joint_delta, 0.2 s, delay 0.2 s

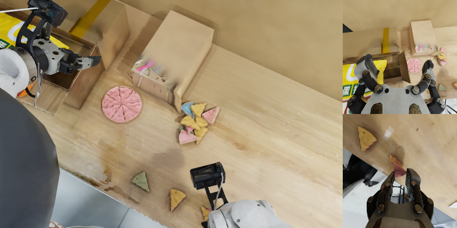R joints -4 -31 -25 -119 -15 24 52, 305 -195 49, 14 12 -98, 69 -72 1, 29. L joints 88 -59 -82 -126 63 17 -56, 465 253 215, 82 -10 -56, -12 -99 0, 120. Camera 154 -152 965, 33 18 -93, 48 -88 0

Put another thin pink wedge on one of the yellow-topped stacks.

R497496500500501507499489
